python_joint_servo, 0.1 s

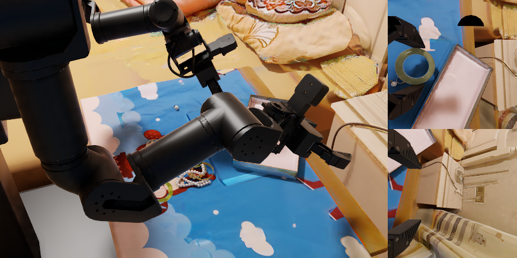R joints -5 -10 2 -106 -9 49 6, 586 -219 182, 80 16 -57, 18 -98 -2, 108. L joints -12 15 -16 -98 53 71 40, 463 131 63, 41 -5 -91, -11 -99 1, 84. Camera 37 -816 904, 24 70 -67, 94 -33 0
right.servo_j([-0.084, -0.175, 0.038, -1.851, -0.161, 0.857, 0.106])
right.gripper.move(0.108)
left.servo_j([-0.201, 0.257, -0.273, -1.716, 0.917, 1.242, 0.695])
left.gripper.move(0.084)

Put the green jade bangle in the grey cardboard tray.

left.servo_j([-0.337, 0.250, -0.340, -1.557, 0.919, 1.198, 0.677])
left.gripper.move(0.072)
